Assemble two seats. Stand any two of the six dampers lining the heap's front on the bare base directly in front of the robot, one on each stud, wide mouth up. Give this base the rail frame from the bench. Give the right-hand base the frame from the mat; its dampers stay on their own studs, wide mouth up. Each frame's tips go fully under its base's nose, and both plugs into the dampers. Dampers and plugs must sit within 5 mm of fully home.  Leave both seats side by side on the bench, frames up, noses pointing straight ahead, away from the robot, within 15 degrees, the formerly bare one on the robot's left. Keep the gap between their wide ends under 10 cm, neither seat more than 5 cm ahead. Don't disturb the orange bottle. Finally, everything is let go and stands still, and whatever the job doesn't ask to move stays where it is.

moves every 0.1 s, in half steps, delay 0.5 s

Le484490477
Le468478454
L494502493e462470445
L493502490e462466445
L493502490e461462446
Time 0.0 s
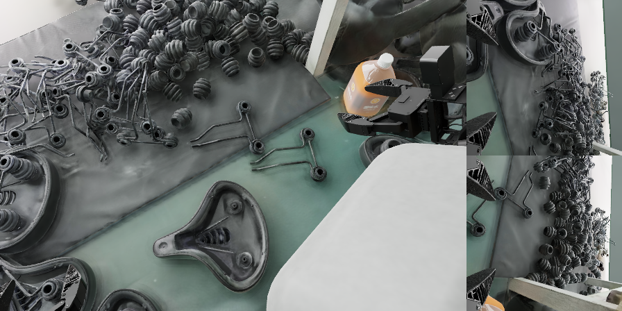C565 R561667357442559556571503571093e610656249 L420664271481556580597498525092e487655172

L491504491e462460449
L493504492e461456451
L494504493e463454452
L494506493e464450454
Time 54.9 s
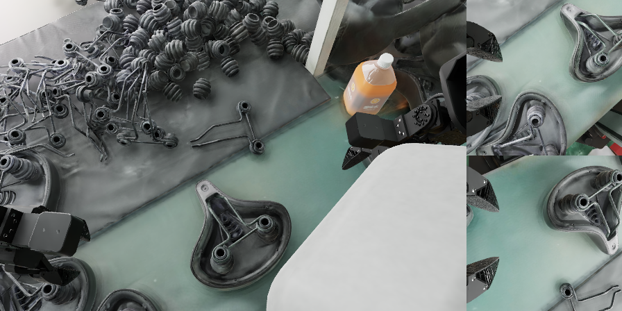C565 R559681314465593496497503600065e652588298 L435667275526597496486500401050e414586193

R670526524499448493500
R594516526501472498500
R579516526501476498500
R582516518500462504500
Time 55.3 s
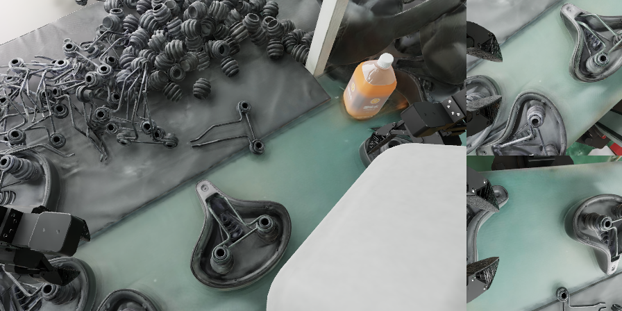C565 R581680321464592487462498592065e660583278 L435667275526597496486500401050e414586193

R584518524500474500500
R558514518500484500500e489500537
R524506511502490501500e493494523
R512504503
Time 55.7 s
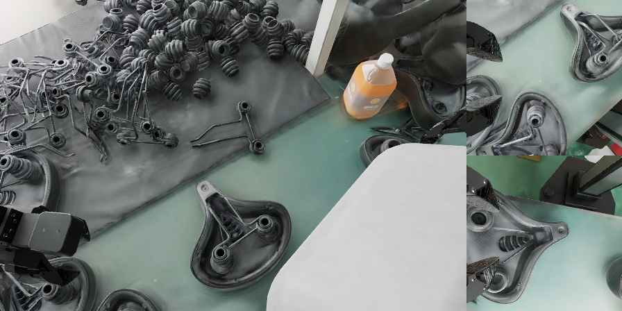C565 R610684324475594478434500575065e661579275 L435667275526597496486500401050e414586193

hold
hold
hold
hold
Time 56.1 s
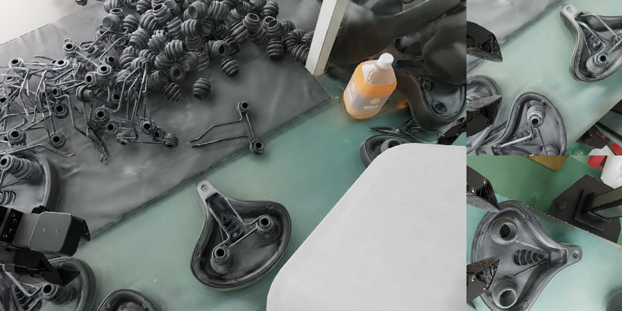C565 R622687327477594474421498561065e659580282 L435667275526597496486500401050e414586193

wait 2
R497518496498500499500
R497536492499502497500
R495552482
R493558477
R491546481
R496532485
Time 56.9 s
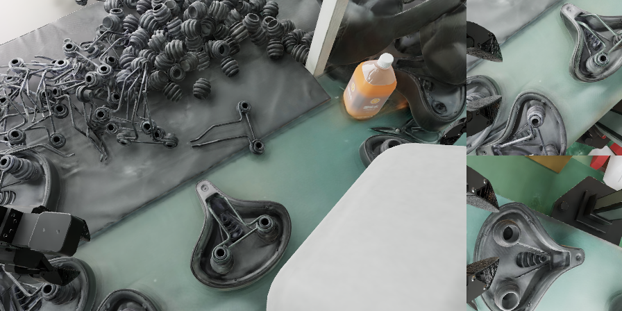C565 R623688327478594474421498561065e659580283 L435667275526597496486500401050e414586193

R500516491496500498460
R503506495496500498460
R503502499500500500460
R503500499500500500460
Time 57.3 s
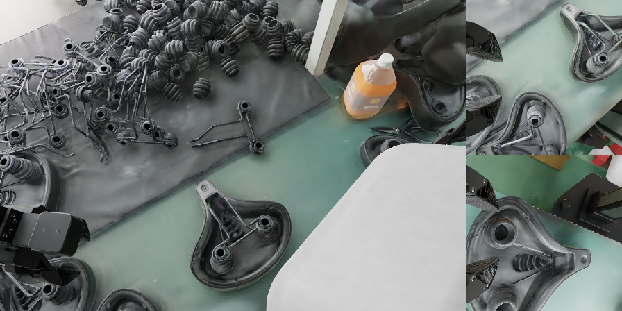C565 R621697325479594475421499562065e658582286 L435667275526597496486500401050e414586193

R501500498500500500460
R501500498500500500460
hold
hold
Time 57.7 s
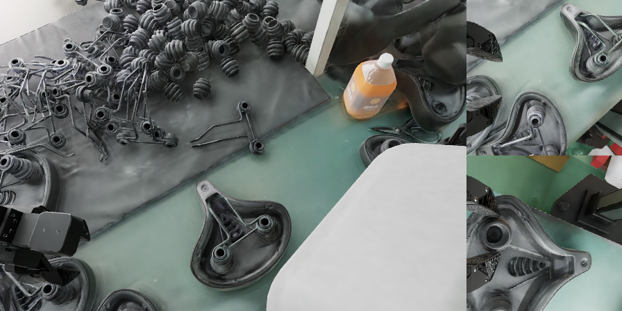C565 R621700324479594473421500561050e657583287 L435667275526597496486500401050e414586193

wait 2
R499498497496500505490
R498494495492500512490
R501496498491500514490
R503498499492500512490
R504506502495500506490
R504512502
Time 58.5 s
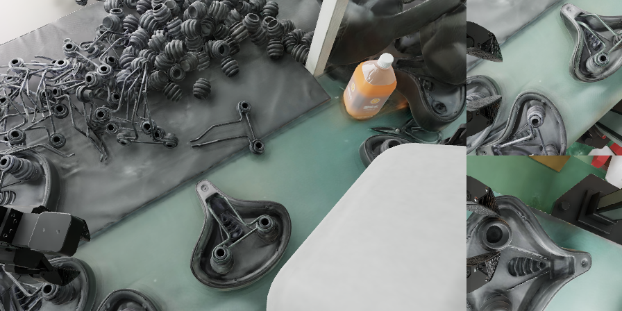C565 R621700323478594473421499561050e657583288 L435667275526597496486500401050e414586193

R503510499
R503508499
R502510501
R502510501
